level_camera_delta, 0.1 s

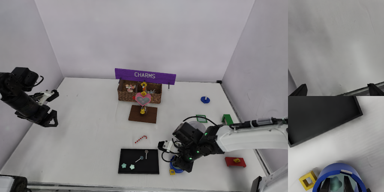R 148 665 325, -32 94 13, 41 2 91, 16. L -379 512 417, 9 97 24, 94 0 -35, 83. Camera 691, 1 67 75, 100 -2 0

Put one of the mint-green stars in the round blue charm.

R500500500500500500497 L500500500500500500501
